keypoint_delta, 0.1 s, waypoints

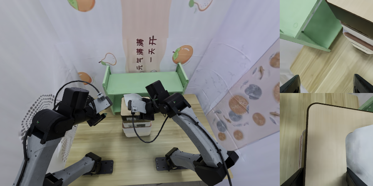R -19 523 310, -65 73 21, -3 -30 95, 47. L -192 477 303, 23 73 64, 60 42 -68, 61. Camera 834, -1 76 65, 100 1 0

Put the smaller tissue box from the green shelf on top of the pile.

R502511501507509472505507508 L501499501502503494497501501
